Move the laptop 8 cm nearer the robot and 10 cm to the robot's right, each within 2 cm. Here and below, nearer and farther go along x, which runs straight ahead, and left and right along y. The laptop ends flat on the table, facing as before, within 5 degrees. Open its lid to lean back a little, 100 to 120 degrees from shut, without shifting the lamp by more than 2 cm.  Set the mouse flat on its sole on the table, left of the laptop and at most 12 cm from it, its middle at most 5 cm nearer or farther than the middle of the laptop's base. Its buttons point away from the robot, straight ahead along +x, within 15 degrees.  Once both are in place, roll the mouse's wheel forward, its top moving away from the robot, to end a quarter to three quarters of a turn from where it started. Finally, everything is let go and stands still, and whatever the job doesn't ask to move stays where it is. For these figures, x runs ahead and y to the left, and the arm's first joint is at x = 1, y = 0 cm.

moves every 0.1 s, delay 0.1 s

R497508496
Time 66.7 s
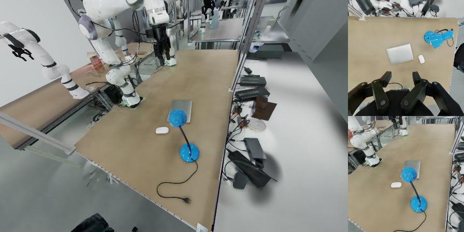C548 R477573417501600499461500408063e371522468

R495516493500498500500
R489536484500495500500
R484549479500494500500
R481557475500494500500
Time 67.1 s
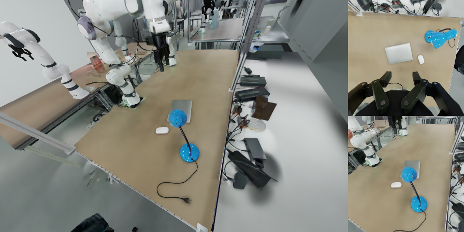C548 R473587412500600500466500406063e369522468

R483554476499494499500
R483552478499493499500
R482553478500493499500
R483553477500494500500
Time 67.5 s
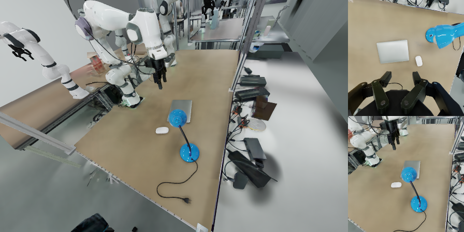C548 R466610402500600500475500403063e367522467

R485553476500494500500
R485554477499494500500
R484553476499494499500
R483552477500493499500
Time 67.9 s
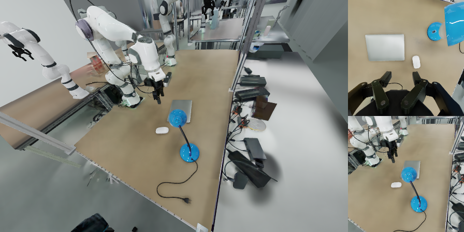C548 R458633392500600500484500401063e371523463

R484553477500493500500
R486554476500494500500
R486553477500494499500
R486553477501494499500
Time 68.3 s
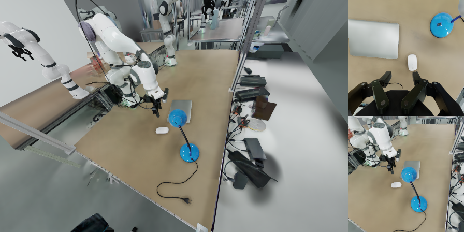C548 R451656382499600500494500400063e380526456

R486553476500494500500
R496551479500495500500
R505547482500497499500
R513536488
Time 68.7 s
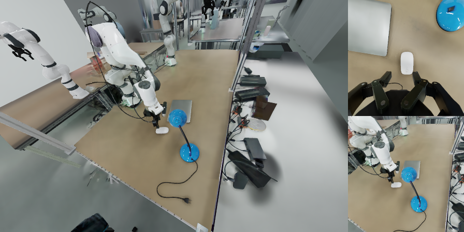C548 R448678373499600500501500400063e392533447

R515529491
R512516496
R508510497
R502503498
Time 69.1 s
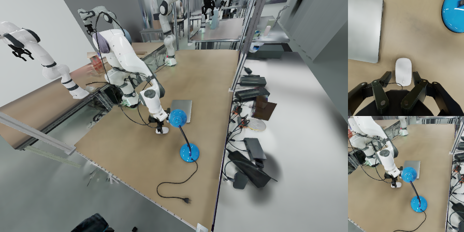C548 R452686371499600500501500400063e399539442

R502501499
hold
hold
R506499499
R511499498500501500500
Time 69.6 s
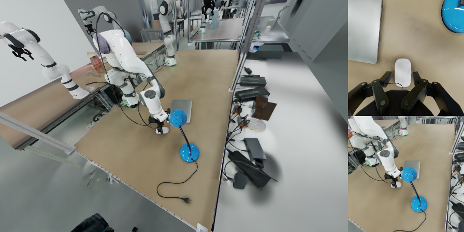C548 R453686371500600500501500400063e400540441

R509501499
R503505500
R499507500
R500508499
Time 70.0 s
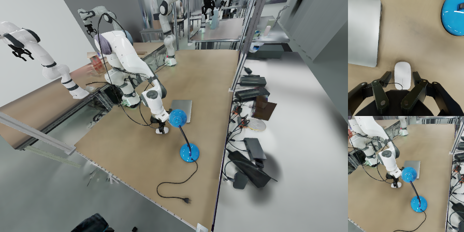C548 R455688370499600500500500400063e401541441

R501509500
R501510500
R501509499
R501507499
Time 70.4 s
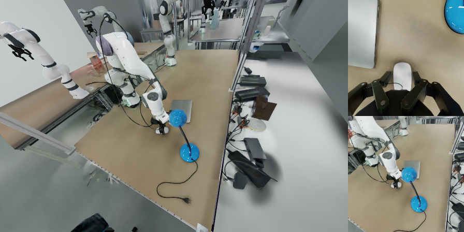C548 R455692370499600500500500400063e403543440

R501505499
R501505500
R501504500
R501502499
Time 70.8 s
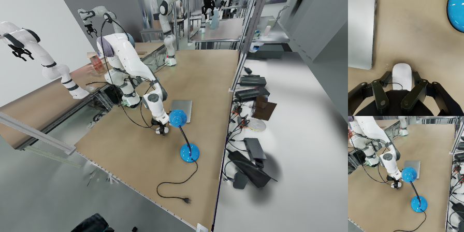C548 R455694370499600500500500400063e403544439

hold
hold
hold
hold
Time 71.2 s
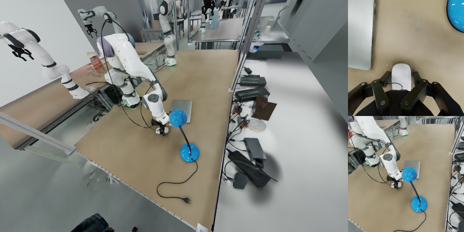C548 R455694370500600500500500400063e403544438

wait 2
R500500500500500500478
R500500500500500500478
R500500500500500500481
R500500501500500500483
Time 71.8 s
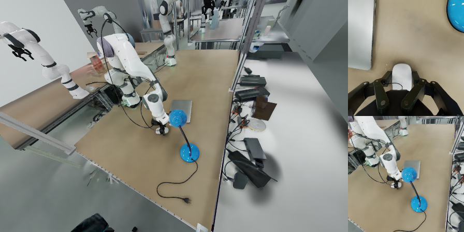C548 R455694370500600500500500400058e403544439

R500500501500500500483
R500500501500500500483
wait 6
R500491501
R500482502
R505468516500490500490
R507461530500480501490
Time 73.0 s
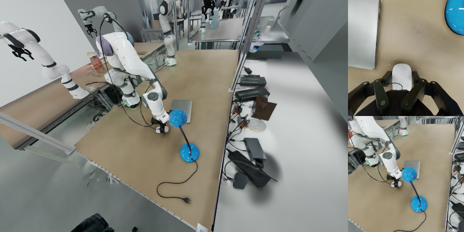C548 R456687372500600500507500400058e401540442

R512475548500471500490
R514493553500464500490
R514505554499462500490
R516501552499462499490
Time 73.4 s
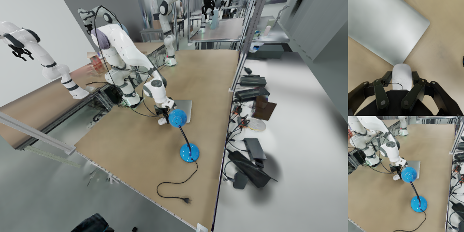C548 R462681393499600501549501413058e395534450

R515495553499462499490
R515496553500462500490
R516499553499461500490
R517499553500461500490
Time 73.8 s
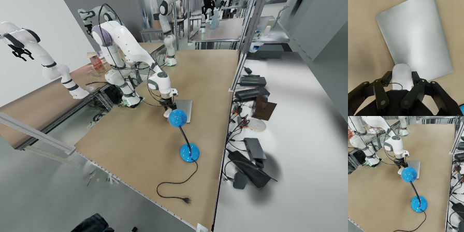C548 R470681420499600500593501463058e394531456

R516499552500462499490
R516498552500462499490
R517499552499462499490
R517498553499462500490
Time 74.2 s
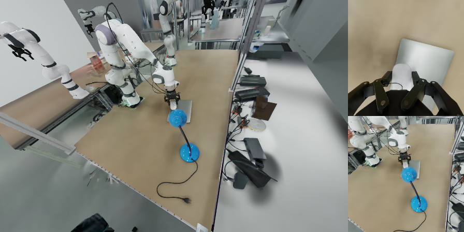C548 R476681441500600500599500515058e395530461

R518499553500462500490
R518500552500462500490
R518505547500467500490
R516509543499472500490
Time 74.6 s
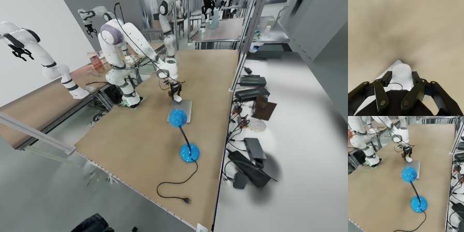C548 R483682469500600500570500572058e399532465

R513513531500480500490
R511515522500488500490
R508511510500493500490
R506507506499496500490
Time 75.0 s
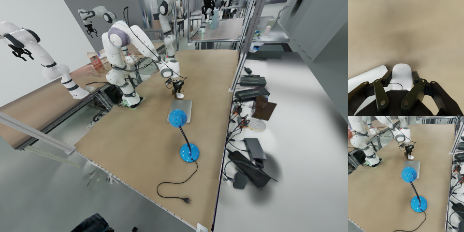C548 R487688480499600501552500585058e404535466

R504501501
R502500499
R502500497
R502500497
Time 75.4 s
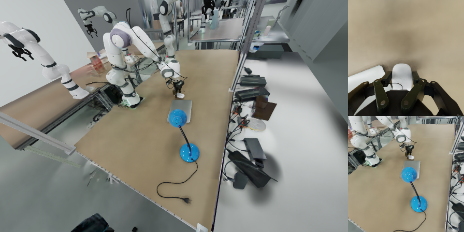C548 R487688481500600500551500586058e406536466

R502500497
R502500497
R502500498
hold
hold
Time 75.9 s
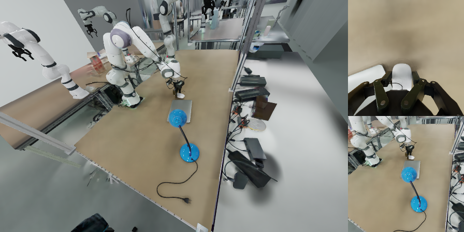C548 R488688481500600500551500586058e407536466

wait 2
R500503500
R500507500
R500509500
R501508500
R501506500
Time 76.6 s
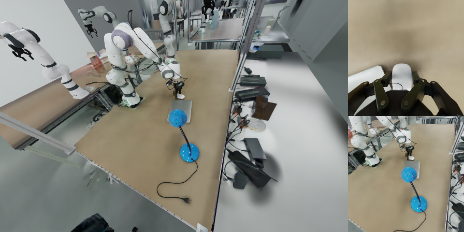C548 R487691480499600500551501586058e408538465

R501505500
R501504500
R501503500
R501502500
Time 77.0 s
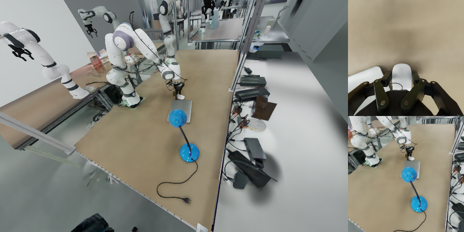C548 R488693480499600500551501586058e409539465

R501502501
hold
hold
hold
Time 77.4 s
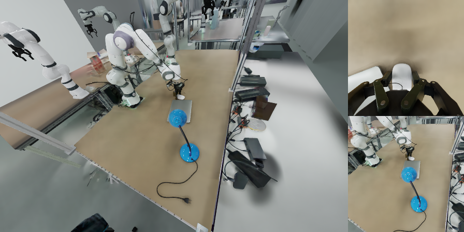C548 R488693480500600500551500586058e410539465

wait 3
R500500500500500499514
R500500500500500500505
R499500499500500500505
hold
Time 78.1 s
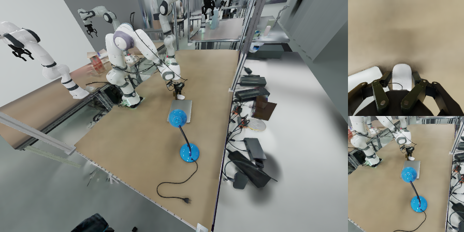C548 R488693480500600500551500586063e410539465

hold
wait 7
R499496501
R499492501
R499485500
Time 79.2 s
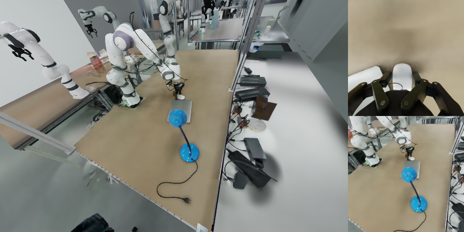C548 R488692480501600500551500586063e408538465

R499482500
R500480499
R500481499500502501500
R506486487500517500500
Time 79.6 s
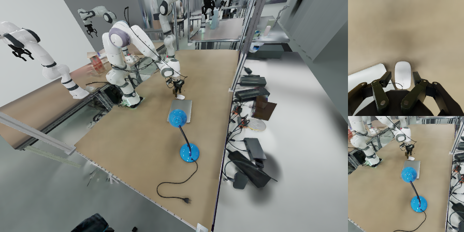C548 R488684480500600500552500585063e404535466

R513490477500531500500
R517497470500535500500
R517501474500535501500
R516503475500535501500
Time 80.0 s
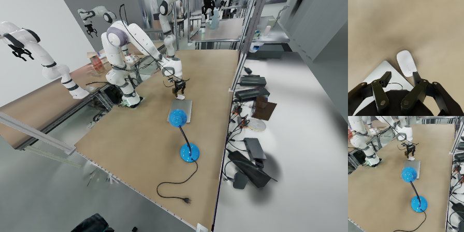C548 R494681469501600500587499549063e404535465

R516502474500534501500
R517502473500535500500
R517502474500535501500
R517503475499534501500
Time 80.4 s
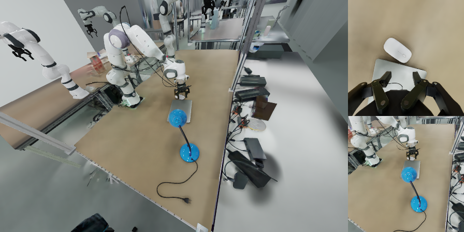C548 R500681459501600500600499503063e408537463

R517501473499534501500
R517502473500535500500
R516502473500535501500
R516502473500534501500
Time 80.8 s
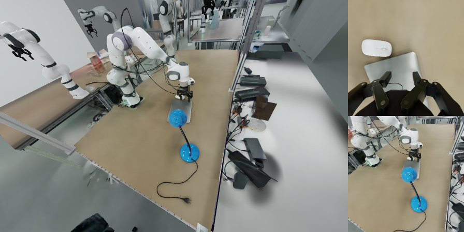C548 R507682445500600500584500445063e413542462

R517502474499534501500
R517502474499535500500
R517502473500535501500
R517502473500535501500
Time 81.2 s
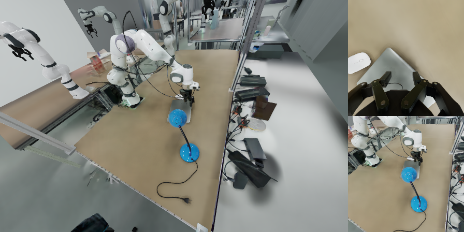C548 R514682434501600500544500410063e418547460

R517502472500534501500
R516503475499532501500
R514504478500530501500
R511508482500523501500
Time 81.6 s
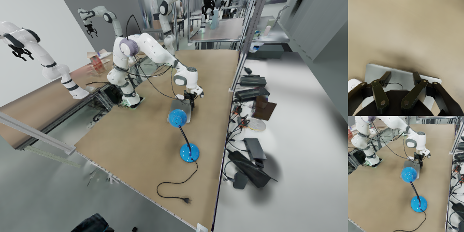C548 R519683424500600501501501400063e422552459

R509511487500516500500
R505512494499508500500
R503511499
R501506501
